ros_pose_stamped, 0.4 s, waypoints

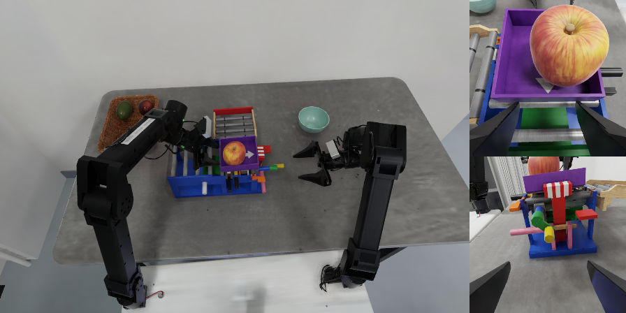R 343 -225 81, 0 98 -18, 99 -2 -11, 86. L 371 53 147, -3 -71 -70, -100 3 1, 61. Camera -134 23 865, 57 -4 -82, -8 -100 -1
right_pose: {position: {x: 0.3426, y: -0.2248, z: 0.0813}, orientation: {x: -0.574, y: -0.511, z: -0.426, w: 0.477}}
right_gripper: {position: 0.0861}
left_pose: {position: {x: 0.3713, y: 0.0529, z: 0.1466}, orientation: {x: 0.643, y: -0.661, z: 0.266, w: 0.279}}
left_gripper: {position: 0.0606}

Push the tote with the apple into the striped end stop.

right_pose: {position: {x: 0.3432, y: -0.2253, z: 0.1051}, orientation: {x: -0.592, y: -0.528, z: -0.403, w: 0.456}}
right_gripper: {position: 0.0403}
left_pose: {position: {x: 0.3703, y: 0.0543, z: 0.1593}, orientation: {x: 0.632, y: -0.663, z: 0.276, w: 0.291}}
left_gripper: {position: 0.0601}
